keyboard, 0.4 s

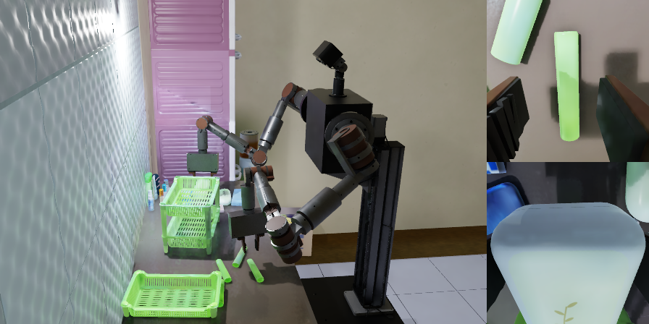R -190 844 2023, 0 99 -13, 100 -1 -9, 70. L 26 876 1484, 5 100 -1, 97 -4 26, 39. Camera 958, 0 34 94, 100 0 0

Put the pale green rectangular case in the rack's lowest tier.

R> a4 f6 s57 j1 x41
